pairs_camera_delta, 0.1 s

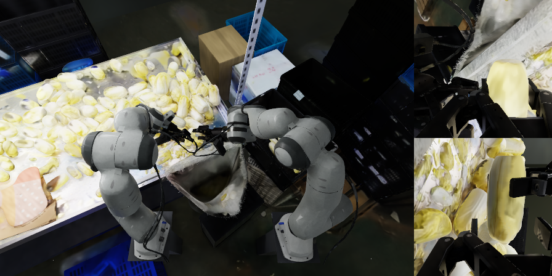R -62 -21 1268, -91 0 41, -35 -53 -77, 72. L -100 19 1258, 72 48 51, -66 23 71, 47. Camera 1228, -3 -50 -87

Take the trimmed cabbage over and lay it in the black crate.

R: position x=-7 y=-3 z=+2 rotation rx=+0.3 ry=-0.1 rz=+0.3 grip=-1 | L: position x=+5 y=-2 z=-3 rotation rx=+0.1 ry=-0.1 rz=-0.1 grip=-40
